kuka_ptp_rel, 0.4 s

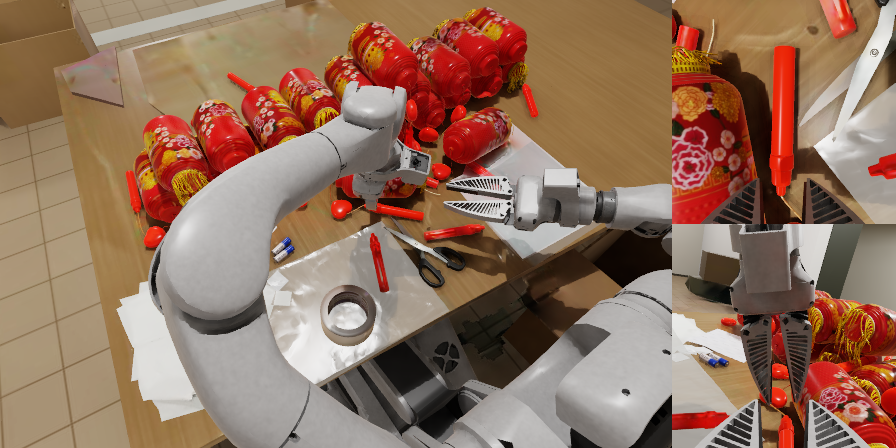R joints -156 -29 74 -161 59 -16 36, 347 -189 136, 75 62 -21, 66 -72 24, 31. L joints -43 23 109 -108 -40 29 -58, 471 -95 69, 21 -24 -95, -66 68 -32, 29. Camera 55 287 749, 48 -33 -81, -56 -83 0

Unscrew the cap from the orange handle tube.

R: PTP_REL {A1 0.88, A2 -0.31, A3 1.66, A4 -0.08, A5 8.20, A6 -5.76, A7 -2.20}
R: GRIP(32.9)
L: PTP_REL {A1 -0.16, A2 -1.60, A3 0.87, A4 1.66, A5 -0.15, A6 -1.17, A7 -0.21}
L: GRIP(29.1)
